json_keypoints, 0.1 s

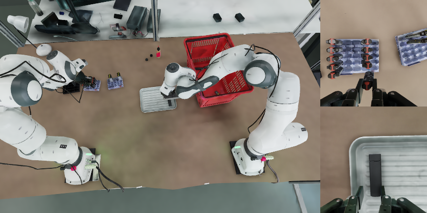R 408 -70 25, 0 2 -100, -10 99 2, 34. L 497 500 96, 6 -19 -98, -7 -98 18, 20. Camera -175 15 1166, 41 -1 -91, -5 -100 -1
{"right": {"points": [407.7, -72.1, 144.9, 410.7, -96.3, 24.4, 405.1, -42.8, 25.5]}, "left": {"points": [489.5, 522.0, 213.9, 495.6, 480.2, 99.9, 498.4, 519.0, 92.7]}}

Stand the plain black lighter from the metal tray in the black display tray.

{"right": {"points": [407.1, -66.8, 138.0, 409.7, -89.7, 17.1, 404.0, -35.7, 19.0]}, "left": {"points": [495.1, 522.2, 198.9, 501.3, 491.0, 82.8, 502.7, 510.6, 79.3]}}
